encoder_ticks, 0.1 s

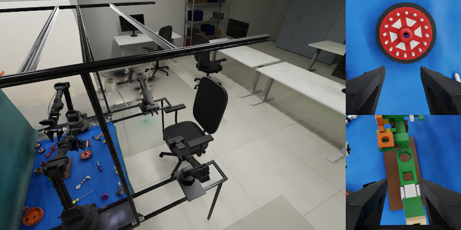R joints -14 -24 41 0 24 -1, 92 -108 235, 18 72 -67, 97 -24 0, 33. L joints -4 21 -4 -2 50 10, -45 -44 133, -5 -27 -96, -97 23 -1, 36. Camera -346 1033 1182, -32 -70 -63, -91 42 0
1893,1777,2513,2044,2322,2039,33,1998,2286,2005,2022,2621,2165,36

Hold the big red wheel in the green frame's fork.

1893,1777,2513,2044,2322,2039,34,1994,2319,1977,2019,2621,2172,35
